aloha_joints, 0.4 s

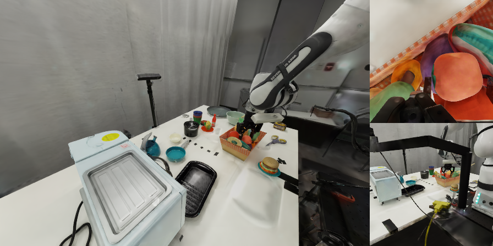R joints -6 26 -15 -127 13 152 11, 509 -198 110, 0 0 -100, 66 75 0, 64. Camera 422 469 500, 56 -69 -47, -77 -64 2
[-0.097, 0.445, -0.255, -2.220, 0.233, 2.652, 0.200, 0.72]

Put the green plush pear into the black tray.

[-0.120, 0.332, -0.334, -2.208, 0.194, 2.517, 0.135, 1.00]
